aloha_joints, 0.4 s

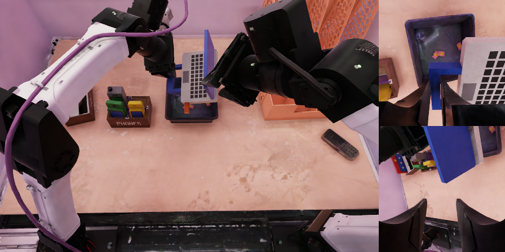R joints 43 82 92 -52 12 62, 285 -44 314, 67 35 -66, -18 -78 -60, 40. L joints -27 116 112 -51 4 -24, 434 64 184, 48 -29 -83, -12 -96 27, 14. Camera -24 18 701, 48 -1 -88, -1 -100 0
[-0.469, 2.027, 1.954, -0.896, 0.062, -0.424, 0.16, 0.753, 1.424, 1.614, -0.909, 0.201, 1.079, 0.46]

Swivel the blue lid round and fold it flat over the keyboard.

[-0.442, 1.993, 1.925, -0.845, -0.048, -0.404, 0.00, 0.965, 1.815, 2.103, -1.062, 0.851, 0.663, 0.45]
